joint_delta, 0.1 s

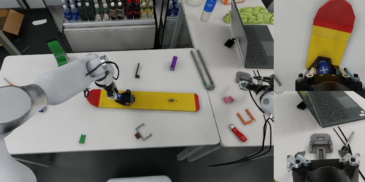R joints -7 19 -43 74 98 -24 22, 645 -571 52, 68 -20 -71, -29 -96 0, 90. L joints 139 68 -73 -67 112 -23 -46, 591 124 46, 4 -27 -96, 99 15 0, 37. Camera 168 37 896, 47 -1 -88, -3 -100 0

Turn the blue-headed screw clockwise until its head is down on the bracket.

L499490479473439414568501
